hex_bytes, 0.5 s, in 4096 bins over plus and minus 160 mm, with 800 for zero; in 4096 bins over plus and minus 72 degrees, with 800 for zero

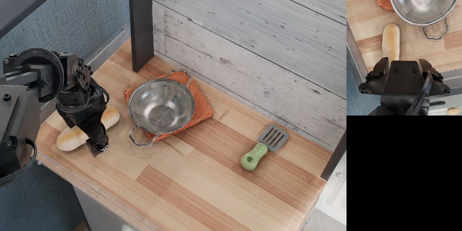R -121 580 355, 1 100 8, 65 6 -76, 54. Camera 627, 0 83 55, 100 0 0

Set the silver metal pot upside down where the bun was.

8108FF7FC9179856CB052
